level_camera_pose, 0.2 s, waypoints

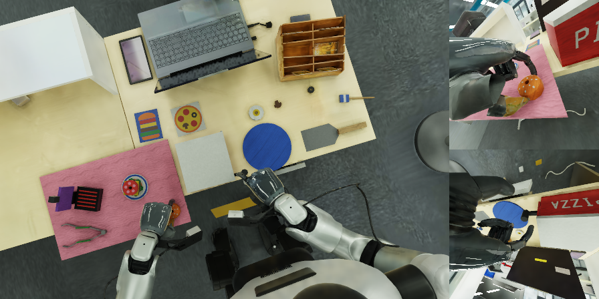R 69 1166 -48, -34 94 7, -53 -25 81, 71, tips 23 94 133, 19 171 137, 2 107 74, -20 110 78, -39 109 74. L -176 1244 -135, 5 100 0, 4 0 -100, 51, tips 55 -104 120, 62 -162 129, 28 -105 68, 7 -114 72, -12 -119 68. Camera 1263, 0 100 6, 100 0 0
R517792238466594507447475581071t500500500i500500500m500500500r500500500l500500500 L456811216505600500504500400051t500500500i500500500m500500500r500500500l500500500

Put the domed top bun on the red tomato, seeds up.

R517791238466594507447475581073 L453802219505600501504500400032
